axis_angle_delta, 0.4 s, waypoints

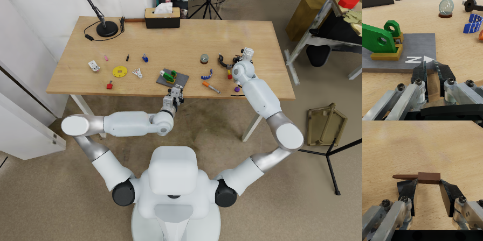R 730 -394 56, 81 -29 -52, -34 -94 0, 31. L 535 -22 19, 91 -26 -33, -28 -96 0, 9. Camera -131 -18 877, 48 -1 -88, 0 -100 1

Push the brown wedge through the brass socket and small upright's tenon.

right position: -0.3 4.8 1.9; rotation: 0.04 0.00 1.00 11.3; gripper: 2.0
left position: 0.0 0.0 -0.3; rotation: 0.27 0.96 0.00 0.5; gripper: 0.9
